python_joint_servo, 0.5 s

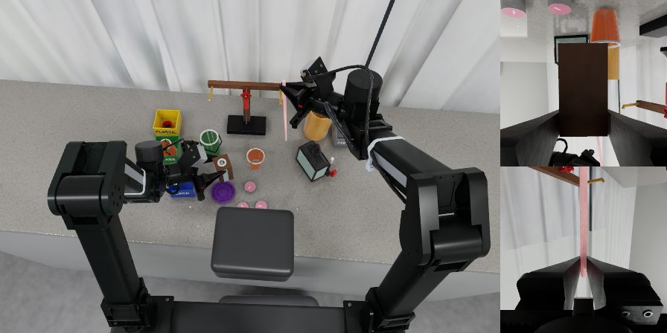R joints 8 103 66 25 -46 -10, 478 -56 344, 56 80 -19, -82 58 0, 7. L joints 1 119 41 37 64 40, 371 105 152, 36 -89 -29, 93 37 2, 42. Camera -17 17 920, 45 1 -89, 2 -100 0
right.servo_j([0.148, 1.799, 1.151, 0.436, -0.810, -0.169])
right.gripper.move(0.007)
left.servo_j([0.023, 2.078, 0.716, 0.648, 1.111, 0.699])
left.gripper.move(0.042)

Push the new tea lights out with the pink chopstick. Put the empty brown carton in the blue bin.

right.servo_j([0.102, 1.893, 1.344, 0.255, -0.700, -0.212])
right.gripper.move(0.000)
left.servo_j([0.187, 2.043, 0.635, 0.676, 1.116, 0.712])
left.gripper.move(0.032)
